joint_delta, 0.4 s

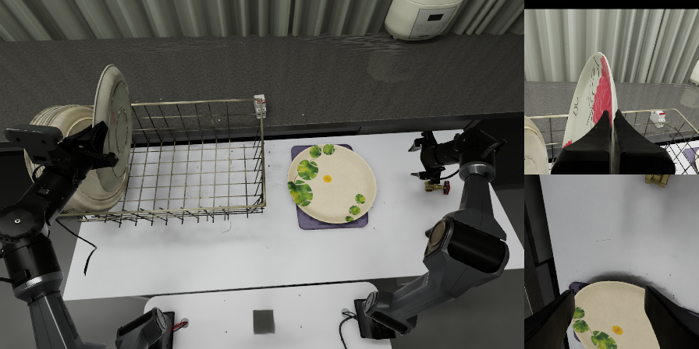R joints -31 103 -88 15 63 54, 388 -470 166, 37 2 -93, -93 -2 -37, 64. L joints 25 66 -71 -65 45 58, 355 309 431, 96 -24 -15, -23 -97 9, 3. Camera 4 5 865, 47 -3 -88, -6 -100 0

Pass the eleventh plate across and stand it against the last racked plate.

R460577454426519542501 L565539519440544457497
